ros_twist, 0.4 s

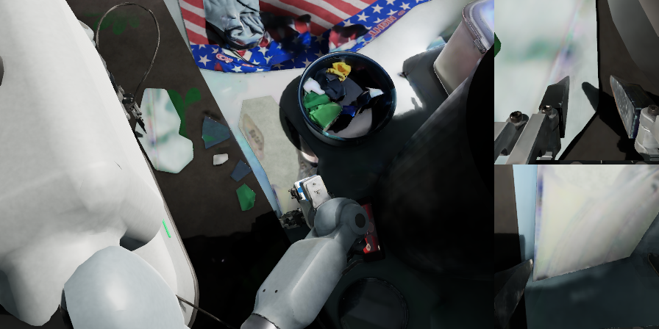R 349 -119 12, 0 31 -95, 100 0 0, 100. L 50 243 30, 12 -48 -87, -99 -7 -9, 36. Camera 134 -249 1103, 13 26 -96, 90 -44 0

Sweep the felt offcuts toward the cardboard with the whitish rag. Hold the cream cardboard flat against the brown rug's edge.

right_twist: {linear: {x: -0.015, y: 0.009, z: -0.017}, angular: {x: 0.00, y: 0.01, z: -0.04}}
right_gripper: {position: 0.100}
left_twist: {linear: {x: -0.003, y: 0.011, z: -0.016}, angular: {x: 0.01, y: 0.00, z: 0.00}}
left_gripper: {position: 0.036}
